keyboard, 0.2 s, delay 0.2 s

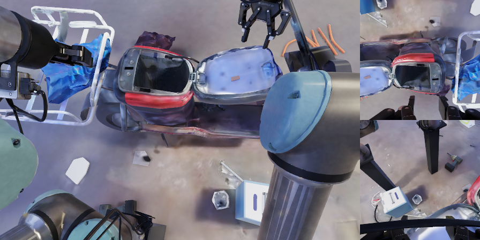R 179 495 485, -20 87 -46, -79 14 60, 62. L -254 349 322, 10 87 48, -98 1 18, 40. Camera 1397, -8 90 43, 100 9 0

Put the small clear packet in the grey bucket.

R> d9 r7 s4 e2
